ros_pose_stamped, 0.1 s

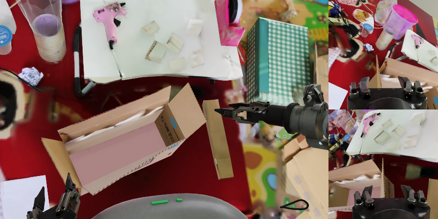R 418 -158 325, 40 55 -73, 36 -83 -42, 66. L 242 270 321, 79 1 -61, 35 -83 43, 66. Camera 140 201 1079, 33 -23 -91, -8 -97 22
right_pose: {position: {x: 0.4180, y: -0.1576, z: 0.3252}, orientation: {x: -0.923, y: -0.125, z: -0.253, w: 0.262}}
right_gripper: {position: 0.0656}
left_pose: {position: {x: 0.2417, y: 0.2704, z: 0.3212}, orientation: {x: 0.858, y: 0.264, z: 0.422, w: 0.123}}
left_gripper: {position: 0.0657}

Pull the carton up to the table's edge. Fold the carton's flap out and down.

right_pose: {position: {x: 0.4152, y: -0.1498, z: 0.3166}, orientation: {x: -0.927, y: -0.127, z: -0.230, w: 0.268}}
right_gripper: {position: 0.0638}
left_pose: {position: {x: 0.2322, y: 0.2661, z: 0.3181}, orientation: {x: 0.857, y: 0.283, z: 0.410, w: 0.127}}
left_gripper: {position: 0.0639}
